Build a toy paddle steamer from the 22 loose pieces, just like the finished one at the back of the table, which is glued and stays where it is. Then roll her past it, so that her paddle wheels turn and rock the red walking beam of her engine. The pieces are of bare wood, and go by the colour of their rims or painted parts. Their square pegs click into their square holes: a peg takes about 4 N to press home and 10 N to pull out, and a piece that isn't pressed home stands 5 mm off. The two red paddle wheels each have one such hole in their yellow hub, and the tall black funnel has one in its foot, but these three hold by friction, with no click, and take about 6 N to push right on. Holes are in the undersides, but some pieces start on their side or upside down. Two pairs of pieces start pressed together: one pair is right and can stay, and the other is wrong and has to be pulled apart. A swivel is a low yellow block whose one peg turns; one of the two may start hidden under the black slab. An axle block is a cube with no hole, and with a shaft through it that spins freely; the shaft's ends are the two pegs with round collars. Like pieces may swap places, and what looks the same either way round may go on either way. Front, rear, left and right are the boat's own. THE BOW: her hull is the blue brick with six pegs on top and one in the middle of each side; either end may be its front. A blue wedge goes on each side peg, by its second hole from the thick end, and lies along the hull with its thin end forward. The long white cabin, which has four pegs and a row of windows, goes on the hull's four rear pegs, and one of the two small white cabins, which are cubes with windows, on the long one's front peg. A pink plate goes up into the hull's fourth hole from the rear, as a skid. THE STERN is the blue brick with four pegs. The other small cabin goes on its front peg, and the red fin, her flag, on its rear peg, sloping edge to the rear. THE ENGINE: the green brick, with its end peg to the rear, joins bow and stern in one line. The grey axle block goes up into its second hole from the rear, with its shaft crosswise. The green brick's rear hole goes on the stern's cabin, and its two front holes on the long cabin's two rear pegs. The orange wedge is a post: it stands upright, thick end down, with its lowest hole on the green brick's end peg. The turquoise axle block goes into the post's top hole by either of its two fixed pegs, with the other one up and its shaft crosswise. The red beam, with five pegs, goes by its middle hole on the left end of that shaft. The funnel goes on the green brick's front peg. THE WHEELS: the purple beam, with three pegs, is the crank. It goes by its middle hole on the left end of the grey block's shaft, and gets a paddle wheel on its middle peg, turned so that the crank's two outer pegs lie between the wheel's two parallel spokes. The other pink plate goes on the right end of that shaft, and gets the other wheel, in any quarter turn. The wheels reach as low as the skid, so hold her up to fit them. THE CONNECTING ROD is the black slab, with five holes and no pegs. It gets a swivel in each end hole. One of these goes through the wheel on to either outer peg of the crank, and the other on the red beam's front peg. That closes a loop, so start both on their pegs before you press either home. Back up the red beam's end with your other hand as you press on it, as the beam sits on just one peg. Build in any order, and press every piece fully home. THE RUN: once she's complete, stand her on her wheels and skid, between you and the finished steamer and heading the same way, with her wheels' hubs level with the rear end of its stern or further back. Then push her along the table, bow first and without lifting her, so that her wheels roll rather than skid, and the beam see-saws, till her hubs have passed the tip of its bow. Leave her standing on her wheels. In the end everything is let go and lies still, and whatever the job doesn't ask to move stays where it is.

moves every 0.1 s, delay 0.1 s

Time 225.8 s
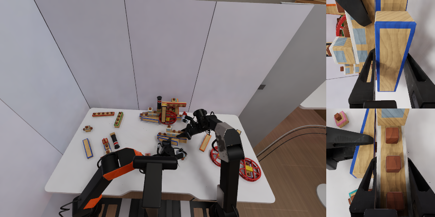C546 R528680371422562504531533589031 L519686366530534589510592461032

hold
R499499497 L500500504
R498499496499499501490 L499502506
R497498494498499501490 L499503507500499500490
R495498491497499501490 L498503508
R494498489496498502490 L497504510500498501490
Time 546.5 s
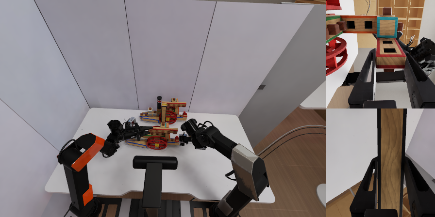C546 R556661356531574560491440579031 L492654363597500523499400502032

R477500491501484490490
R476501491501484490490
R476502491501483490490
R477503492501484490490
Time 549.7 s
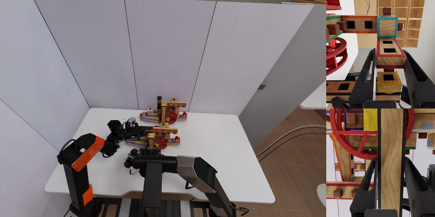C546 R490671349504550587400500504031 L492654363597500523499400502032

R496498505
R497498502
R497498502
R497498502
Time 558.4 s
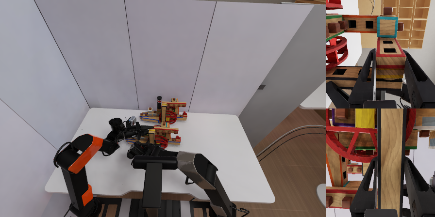C546 R490671356503550586400499504031 L493654363597504524504400501032

R507495510502504501490 L505511487495505501490
R507495510503504500490 L505511487495506502490
R507495510503504500490 L505511487495506502490
R507495510503504501490 L505511488495506502490
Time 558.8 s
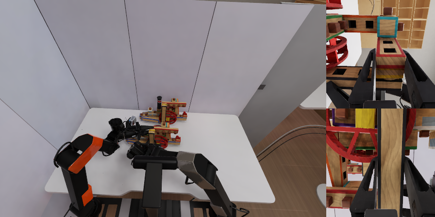C546 R490671356503550586400499504031 L493654363597504524504400501032

R508494510503504501490 L505511488495505501490
R508494510503504501490 L505511488495505501490
R507495510502504501490 L505511488495505502490
R507496510502504500490 L505511487495506502490
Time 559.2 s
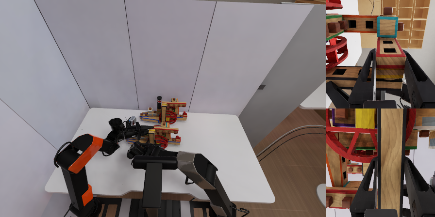C546 R490671356503550586400499504031 L493654363597504524504400501032

R507496509502503500490 L505511487495506502490
R507495510502503501490 L505511488495505501490
R507496510502504501490 L505511488495505501490
R507496510502504501490 L505511488495505502490
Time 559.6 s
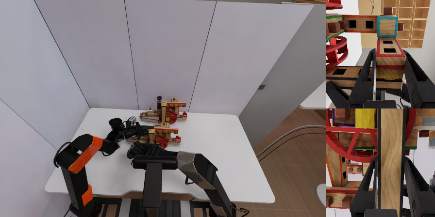C546 R490671356503550586400499504031 L493654363597504524504400501032

R507496510502504500490 L505511488495506502490
R507495510503503500490 L505511487495506502490
R507495510503503500490 L505511488495505501490
R508495509502504501490 L505511487495505501490
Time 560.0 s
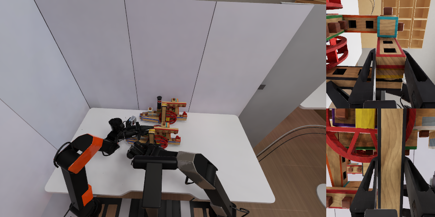C546 R490671356503550586400499504031 L493654363597504524504400501032

R508495509502504501490 L505511488495505502490
R507495510502504500490 L506511488495506502490
R507496510502504500490 L506511488495506502490
R507496510503504500490 L505511487495505501490
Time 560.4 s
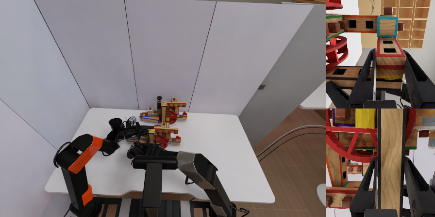C546 R490671356503550586400499504031 L493654363597504524504400501032

R507495509503503501490 L505511487495505501490
R507495509503504501490 L505511487495505502490
R508496509502504500490 L506511488495506502490
R508496509502504500490 L506511488495506502490
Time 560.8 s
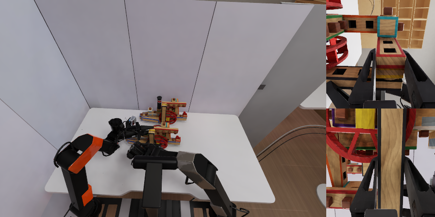C546 R490671356503550586400499504031 L493654363597504524504400501032

R508495509502503500490 L505511488495506501490
R507495510502503500490 L505511488495505501490
R506497508502503500490 L504509490496504501490
R504498506 L503507492497503501490
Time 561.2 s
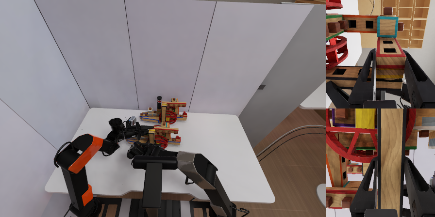C546 R490671356503550586400499504031 L493654363597504524504400501032

R503498505501502500490 L502506494498503501490
R502498503500501500490 L501504496498502500490
R500499502 L500502498499501500490
R500498502 L500503498
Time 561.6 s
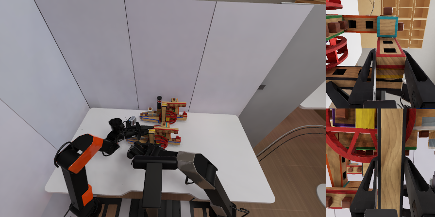C546 R490671356503551586400499504031 L493654363597504524504400501032

R501498502 L501503498
R501498502 L501503498
R501498502 L501503497
R501498502 L501503497
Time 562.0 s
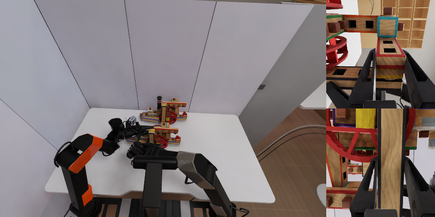C546 R490671356503551586400499504031 L493654363597504524504400501032

R501498502 L501503498
R501498502 L501503498
R501498502 L501502498
R501498502 L501502498
R501498502 L501502498
R501498502 L501502498
R501498502 L501502498
R501498502 L501502498
R501498502 L501502498
R501498502 L500502499
R501498502 L500501500
R501498502 L500501500500500500522
R501498502 L500501500500500500522
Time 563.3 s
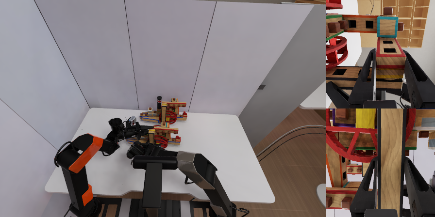C546 R490671356503551586400499504031 L493654363597504523504400501033

R501498502 L500501501500499500519
L498498506
L498498505
L498499505
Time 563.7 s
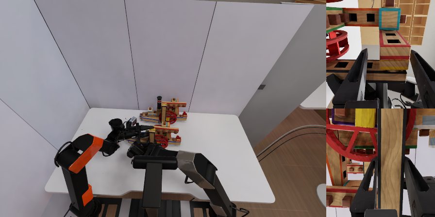C546 R491670357504550586400499505031 L493655362598504521504400502053

L498499504
L499499503
L499499502
L487498498
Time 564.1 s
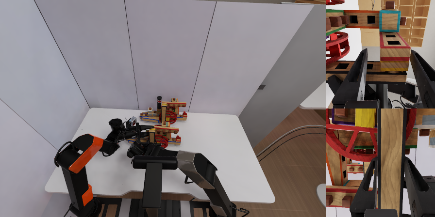C546 R491670357504550586400499505031 L493655362597504522504400502053

L475497495
L470492498507499505500
L471487502514499510500
L478483503516500511507
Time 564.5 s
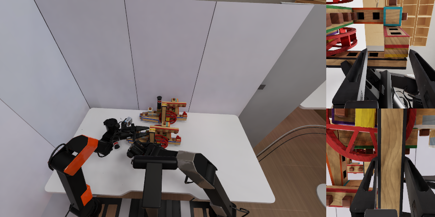C546 R491670357504550586400499505031 L486655361597509522509400497053

L483482504517500511507
L487487504517502511500
L487491504516503511500
L487495504515503511500
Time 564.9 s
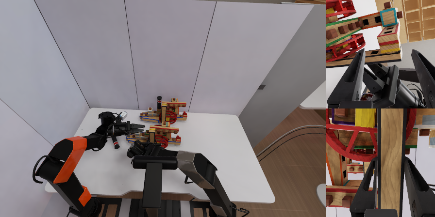C546 R491670357504550587400499505031 L480652362595519523525407474059

L488497505514504511500
L488499505514505511500
L488500506514506511500
L488504506513507511500
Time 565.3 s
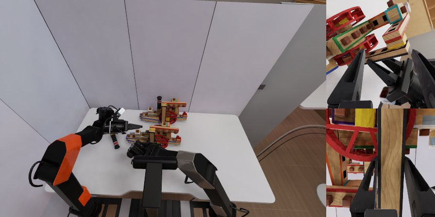C546 R491670357504550587400499505031 L475651364593529521536420452059

L488507507513507510500
L488510507513508509500
L488511507512509509500
L487513507511510508500
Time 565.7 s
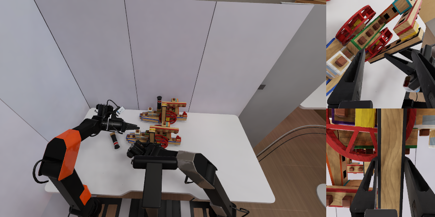C546 R491670357504550587400499505031 L471654365590540517539441429059

L487515508512510508500
L487518508511510507500
L488519507511511506500
L487522508511512506500
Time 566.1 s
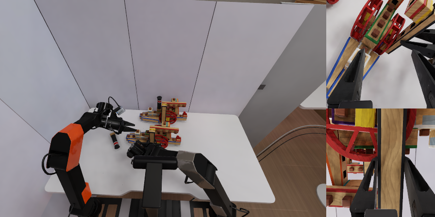C546 R491670357504550587400499505031 L466659367588546511531461413059

L487523508511512505500
L487526508510512503500
L487528507510513503500
L488530507509512502500
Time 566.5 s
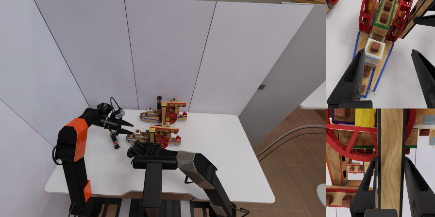C546 R491670357504550587400499505031 L462665368587549504516479404059

L489528507507510501500
L491524506505508500500
L495520505503505500500
L499517503502503499500
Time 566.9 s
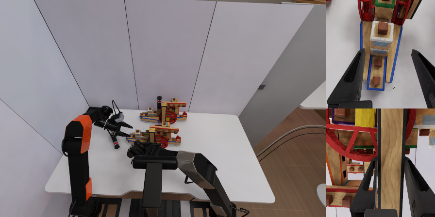C546 R491670357504550587400499505031 L459675370586550497502492400059

L500514501502503499500
L501510501502503500500
L501509501
L501509501502502500500
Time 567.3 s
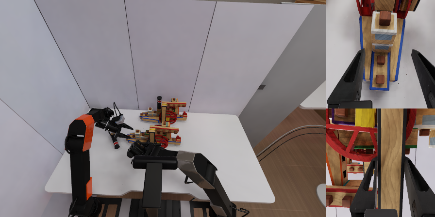C546 R491670357504550587400499505031 L459679371586550496499494400059

L501509501503503499500
L501509501502503499500
L501507500
L501503500
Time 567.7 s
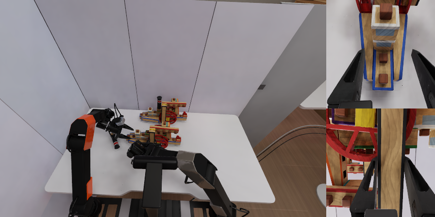C546 R491670357504550587400499505031 L459681371586550495496497400059

hold
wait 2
L509505502
L516508503
L518509502500502501500
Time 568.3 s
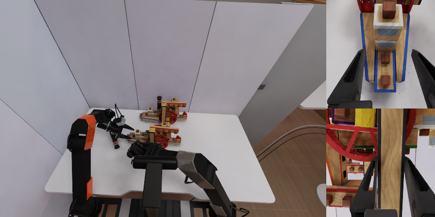C546 R491670357504550587400499505031 L461683372587550495496498400059

L512506501
L510505501
L509505501
L509505499
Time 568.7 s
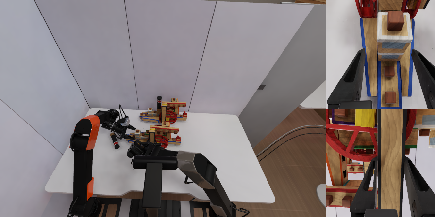C546 R491670357504550587400499505031 L466685372586550494495498400059

L508504498
L507504499
L506502499
L505502499
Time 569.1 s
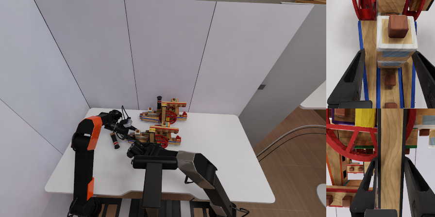C546 R491670357504550587400499505031 L469687372586550494494497400059

L505502499
L504501499501500500460
L502500500501500500460
L500499500500500500460
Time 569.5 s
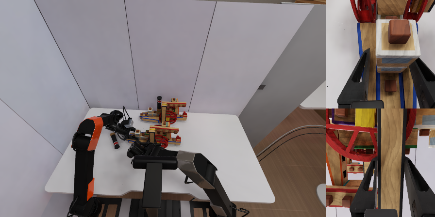C546 R491670357504550586400499505031 L470688372586550494494498400039

L500499500500500500469
L500500500500500500469
L500500500500500500469
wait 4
R501499503 L500501498
R502498505501501500490 L501501497499501500490
R502497507502502501490 L501502495498501501490
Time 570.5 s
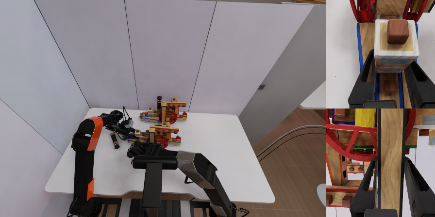C546 R491670357504550586400499505031 L470688372586550494494498400032

R503496509503503501490 L501503494497501501490
R505494511503504501490 L502503492496501500490
R506493513504504502490 L502503491495501500490
R506494512503504502490 L502504489495502501490
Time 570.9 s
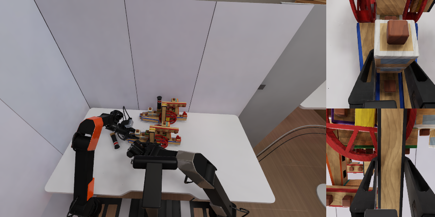C546 R491670358504549587400499506031 L470688372586550494494498400032

R505495510503504502490 L503505487494502501490
R505496509502503501490 L503505488494502500490
R505496509502503501490 L503505488494502500490
R505496508502503501490 L503505488494502500490
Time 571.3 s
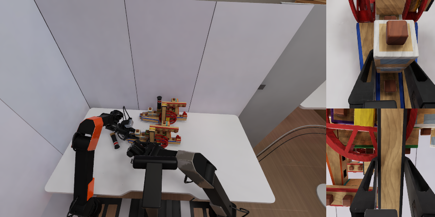C546 R491670358505549587400500506031 L470688372586551494494498400032

R505496509502503502490 L503505488494502500490
R505495509502503502490 L503505488494502500490
R505496508502503501490 L503505488494501500490
R505496509502503501490 L503504488494501500490
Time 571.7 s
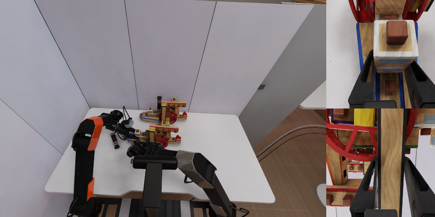C546 R491670358505549587400500506031 L470688372586551494494498400032

R505496509502503501490 L503505488494502500490
R505496508502503501490 L503505488495502500490
R505496508502503501490 L503505488495502500490
R505496508502503501490 L503505488495502500490
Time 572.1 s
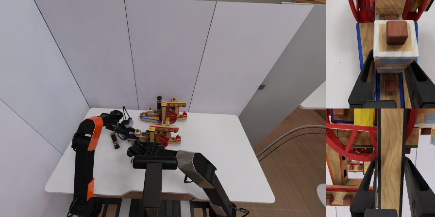C546 R491670358505549587400500506031 L470688372586551494494497400032

R505496508502503501490 L503505488495502500490
R505496508502503502490 L503505488495502500490
R505496508502503502490 L503505488495502500490
R505496507502503501490 L503505488495502500490
R505496507502503501490 L503505488495502500490
R505496508502503501490 L503505488495502500490
R505497508502503501490 L503505488495502500490
R504497506 L502504491496501500490
R502498504501502501490 L502503493497501500490
R501498503500501500490 L501502496498501500490
R500499502 L500502498499501500490
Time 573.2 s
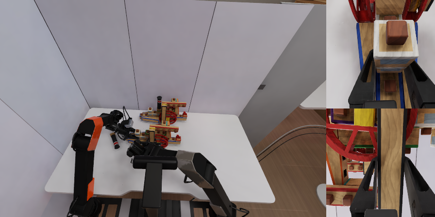C546 R491670358505548587400500506031 L470688372586551494495498400032

L500502498
L500502498
R501498501 L500502498
R501498501 L500502497
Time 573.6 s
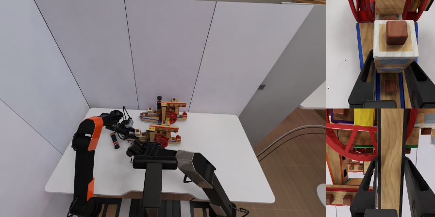C546 R491670358505549587400500506031 L470688372586551494494497400032

R501499501 L500502497
L500502497
L500502497
L500502497
L500502498
L500502498
L500502498
L500501498
L500501498
R500500501 L500502498
R499500501 L500502498
R499499501500500500514 L500501498
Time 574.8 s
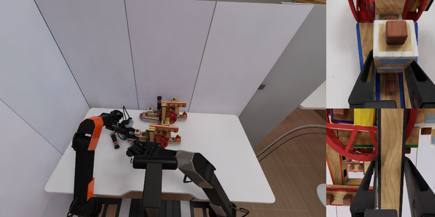C546 R491670358506549587400500506031 L470688372586551494494498400032

R500499501500500500509 L500501498
R500499500500500500508 L500501498
R500503497
R499504497
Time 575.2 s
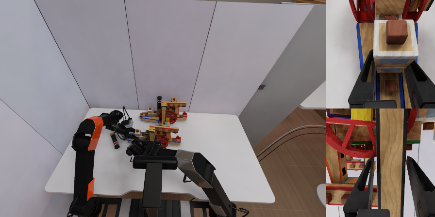C546 R491669359506547588400498508040 L470688372586550493493498400032

R499503497
R499503497
R499502498
R499498492
R498493485
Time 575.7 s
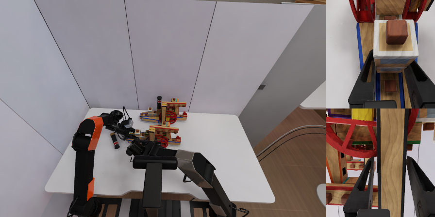C546 R491669359507548587400500508040 L470688372586550493493498400032

R498488478
R495484474
R506496479502501495500
R517508487503503489500
